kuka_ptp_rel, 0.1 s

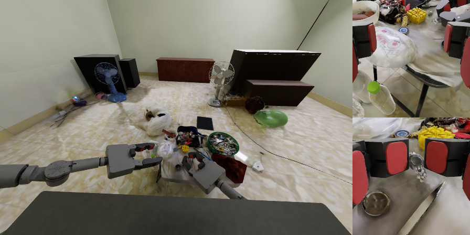R joints 82 -86 -98 -83 74 28 -81, 563 -68 37, 74 55 -38, 60 -80 -1, 3. L joints -102 -18 165 -123 68 10 -105, 520 155 149, 50 -71 -50, -83 -55 -5, 106. Torso joints 93. Base. Camera 133 3 775, 78 2 -62, 3 -100 1

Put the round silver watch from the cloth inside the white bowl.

R: PTP_REL {A1 -0.25, A2 -0.52, A3 0.94, A4 -1.56, A5 -2.38, A6 1.29, A7 2.03}
R: GRIP(0.0)
